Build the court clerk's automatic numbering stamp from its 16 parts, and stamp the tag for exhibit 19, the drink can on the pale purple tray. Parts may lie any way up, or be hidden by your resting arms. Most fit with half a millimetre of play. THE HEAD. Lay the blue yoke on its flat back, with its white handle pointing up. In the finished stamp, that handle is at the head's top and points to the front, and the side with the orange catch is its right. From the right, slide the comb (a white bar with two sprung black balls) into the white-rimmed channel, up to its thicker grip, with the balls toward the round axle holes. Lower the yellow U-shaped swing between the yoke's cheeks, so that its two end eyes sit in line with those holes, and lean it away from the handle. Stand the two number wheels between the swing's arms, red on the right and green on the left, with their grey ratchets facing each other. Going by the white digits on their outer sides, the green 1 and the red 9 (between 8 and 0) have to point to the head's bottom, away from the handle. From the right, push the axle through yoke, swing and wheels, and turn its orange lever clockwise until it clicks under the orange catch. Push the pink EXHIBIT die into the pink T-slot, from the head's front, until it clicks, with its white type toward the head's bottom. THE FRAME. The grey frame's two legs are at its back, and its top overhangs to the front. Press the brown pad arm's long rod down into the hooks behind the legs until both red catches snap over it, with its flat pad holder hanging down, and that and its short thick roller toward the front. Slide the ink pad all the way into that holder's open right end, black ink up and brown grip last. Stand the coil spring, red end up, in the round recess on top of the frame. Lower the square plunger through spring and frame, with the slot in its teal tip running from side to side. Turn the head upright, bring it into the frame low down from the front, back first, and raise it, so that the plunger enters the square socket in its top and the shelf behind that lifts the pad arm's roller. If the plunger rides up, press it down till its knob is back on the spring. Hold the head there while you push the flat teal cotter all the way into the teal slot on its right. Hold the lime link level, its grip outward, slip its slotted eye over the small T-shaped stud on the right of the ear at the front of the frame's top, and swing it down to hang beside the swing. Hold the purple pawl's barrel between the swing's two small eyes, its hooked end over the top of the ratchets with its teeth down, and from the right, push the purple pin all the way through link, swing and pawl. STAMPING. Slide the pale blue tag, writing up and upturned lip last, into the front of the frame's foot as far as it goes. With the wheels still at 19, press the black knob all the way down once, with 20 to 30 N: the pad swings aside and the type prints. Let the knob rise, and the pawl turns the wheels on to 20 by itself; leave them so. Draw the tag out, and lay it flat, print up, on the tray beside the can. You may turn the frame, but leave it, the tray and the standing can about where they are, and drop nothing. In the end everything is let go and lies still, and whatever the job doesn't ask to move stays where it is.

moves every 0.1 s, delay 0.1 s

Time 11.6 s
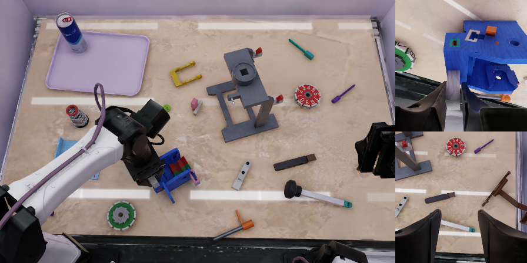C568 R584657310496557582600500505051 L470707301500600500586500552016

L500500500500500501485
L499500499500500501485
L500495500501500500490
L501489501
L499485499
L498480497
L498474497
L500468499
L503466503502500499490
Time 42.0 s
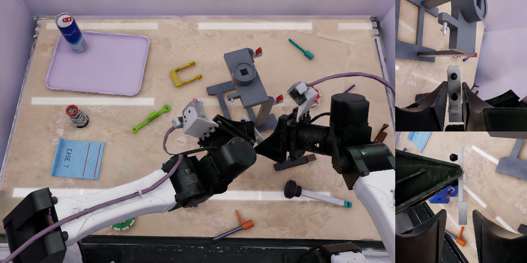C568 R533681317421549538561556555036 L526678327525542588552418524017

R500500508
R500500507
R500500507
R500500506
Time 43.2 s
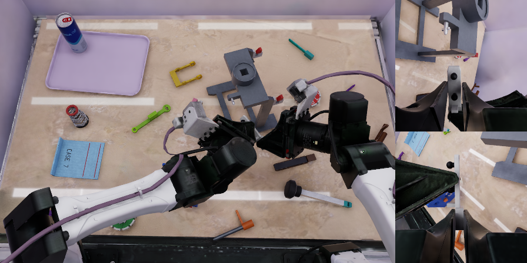C568 R533682319422549540563555555010 L526679327524542587552418525017

R501499499500499500491
R501499499500499500491
hold
hold
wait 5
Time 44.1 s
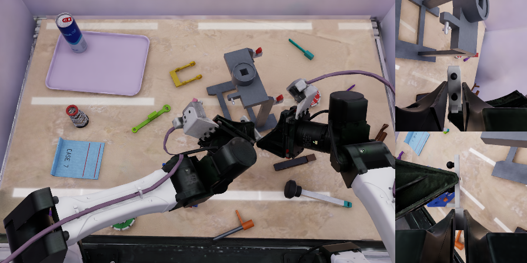C568 R533682319422549540563555555010 L526679327525542587552418525017

hold
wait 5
L500500500
hold
L500500500500500500520
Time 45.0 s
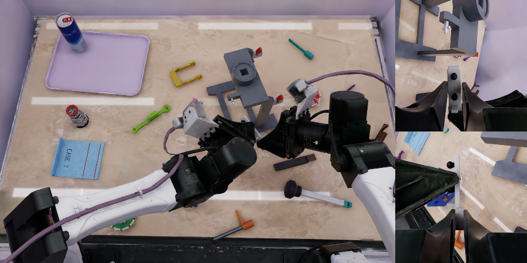C568 R533682319422549540563555556010 L526679327525542587552418525017

L500500500500500500520
L500500500500500500519
R500499503
R500499505 L499502499
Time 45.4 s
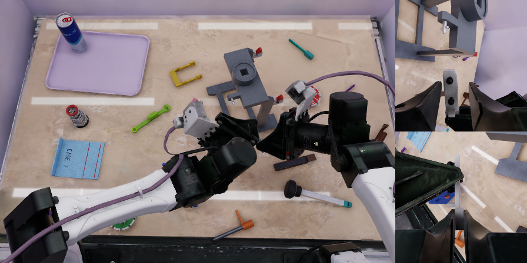C568 R533682317421549537561555557010 L526679327525542587552418524036

R501499505 L499502499
R501499505501503499491 L499502499
R501499505501503500491 L494504495499499502500
R501499505 L489507490498498504500
R501499504 L487504485498497504500
R501500503 L486500481498497503500
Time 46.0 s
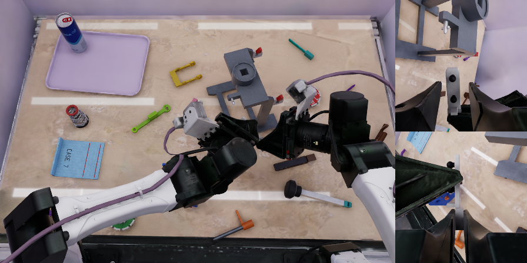C568 R533681318421548538561555556010 L526679326524542587553419525036

L488495484499497501500
L490486482500499498500
L493481479501500497500
L494484482501500497500
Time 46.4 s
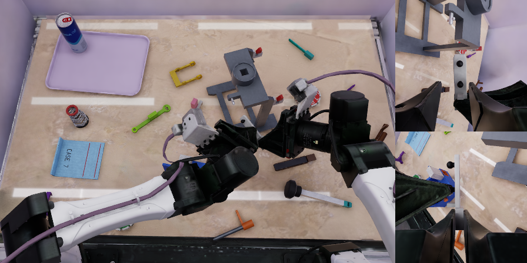C568 R533681319422548540562555556010 L525678321524543587554420525036

L494487488
L492494495
L491498498
L491498498
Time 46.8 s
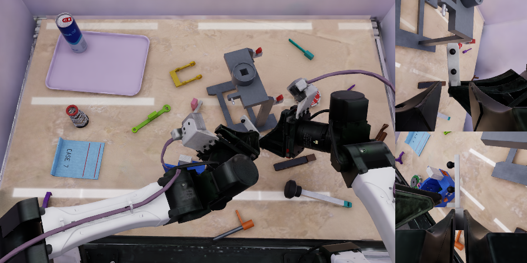C568 R533681319422548540563555556010 L526675318527542587553418523036

L491498498
L492498498
L495497499
L498498499
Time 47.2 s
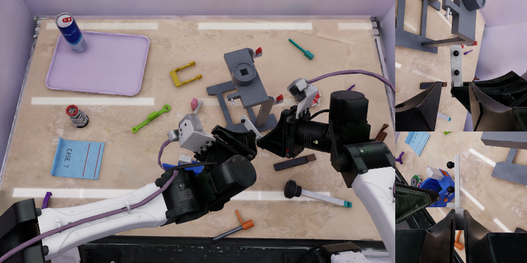C568 R533681319422548540563555556010 L524675318525542587552418524036

hold
hold
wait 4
R499502495498498500491 L496503500495500498500
R499503492497497500491 L491506500490501496500
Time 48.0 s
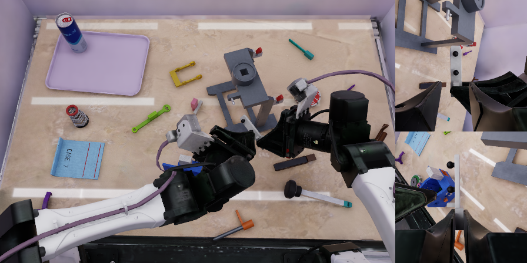C568 R533681319422548540563555556010 L523675318525542587552418525036

R496515483499490498491 L487508500486501495500
R492526475501482496491 L485507500484502493500
R492525477501482497491 L489506500487501494500
R491530475502479495491 L487508497483502493500
